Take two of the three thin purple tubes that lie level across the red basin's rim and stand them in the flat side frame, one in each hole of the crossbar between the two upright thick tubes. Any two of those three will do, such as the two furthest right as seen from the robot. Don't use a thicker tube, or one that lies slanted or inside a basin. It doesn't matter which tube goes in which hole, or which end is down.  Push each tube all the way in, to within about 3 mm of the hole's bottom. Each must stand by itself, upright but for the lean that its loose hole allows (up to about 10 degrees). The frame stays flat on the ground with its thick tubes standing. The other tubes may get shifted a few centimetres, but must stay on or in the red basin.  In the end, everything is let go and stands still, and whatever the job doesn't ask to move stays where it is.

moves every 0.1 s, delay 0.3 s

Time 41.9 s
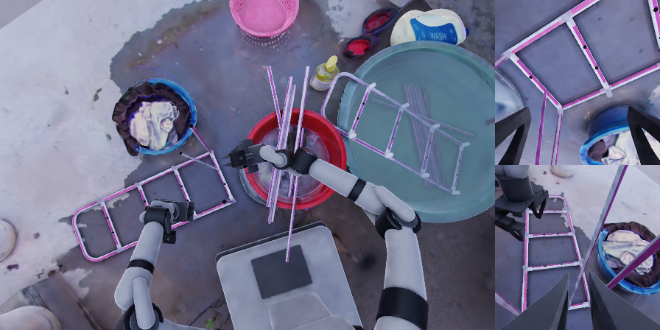C583 R485735278415550486474482595017e596683235 L438778243501599510400500509089e441671182

R537495487518490487500
R536495488518490487500
R533500490517490488500
R530503491517490488500
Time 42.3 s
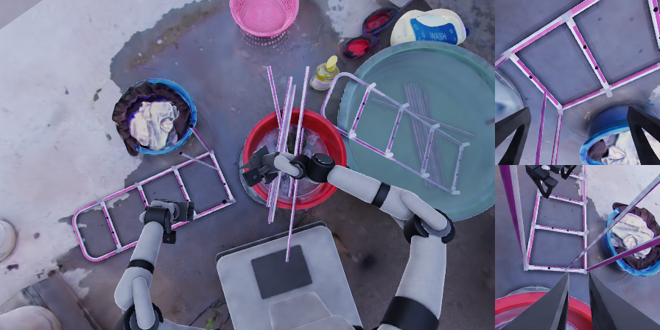C583 R500734271428568489455466583017e606671232 L438778243501599510400500509089e441671182

R526510491518490488500
R522513492518490487500
R521516494517491487500
R520516495517491488500
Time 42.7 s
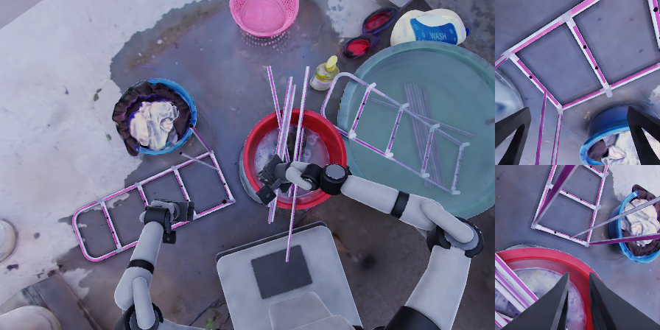C583 R512737266442582498437457564017e612661228 L438778243501599510400500509089e441671182

R520517495518491488500
R520517495518490488500
R518516495517491488500
R517517496516492489500
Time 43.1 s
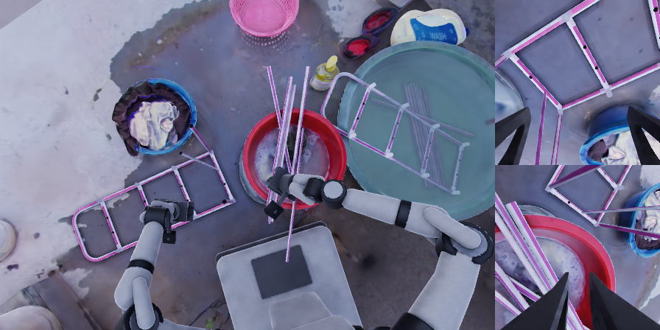C583 R520745263458590512421457544017e613657225 L438778243501599510400500509089e441671182

R512520496513493491500
R507523496510494494500
R503524499506496497500
R503526500503499498500
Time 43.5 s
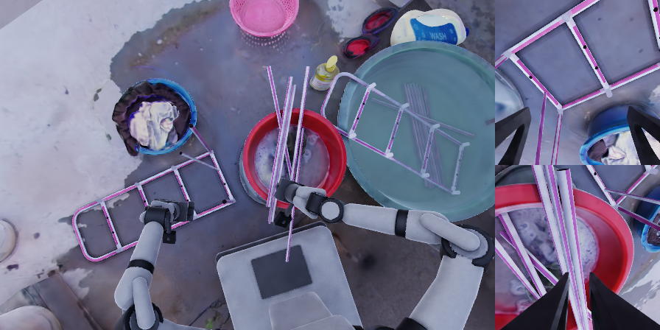C583 R529754260471592527410464525017e612656225 L438778243501599510400500509089e441671182

R502520501
R500513499
R500506502
R501502502
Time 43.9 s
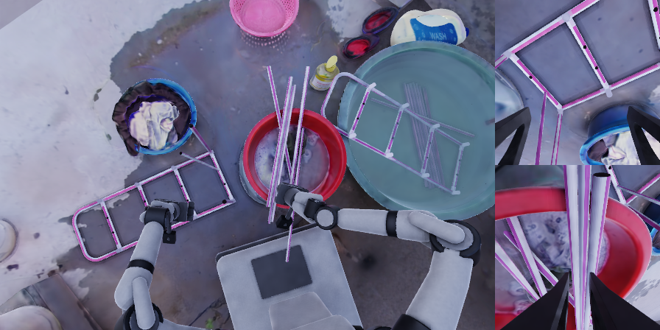C583 R529763260472591531408466519017e610660227 L438778243501599510400500509089e441671182

R501501502
R501500502
R501500502
hold
